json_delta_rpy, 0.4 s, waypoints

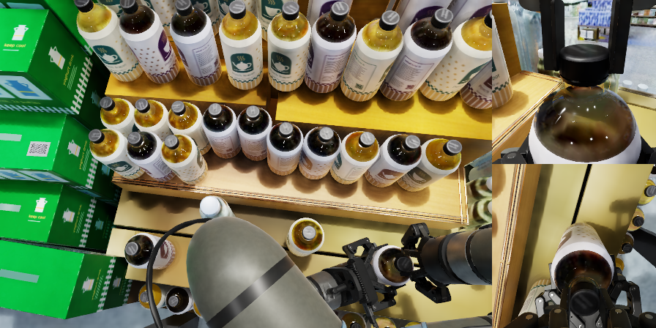R 326 -307 265, -5 15 -99, -96 -29 1, 30. L 328 -315 178, 40 -85 -35, -91 -42 0, 81. Camera 272 -45 966, 31 11 -95, 14 -99 -7

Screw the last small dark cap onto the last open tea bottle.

{"right": {"position": {"x": -0.5, "y": -1.3, "z": 0.6}, "rotation": {"roll": 0.0, "pitch": 0.0, "yaw": -0.4}, "grip": 0.00}, "left": {"position": {"x": -0.4, "y": -0.7, "z": 1.3}, "rotation": {"roll": -0.3, "pitch": -0.2, "yaw": -0.2}, "grip": 0.47}}
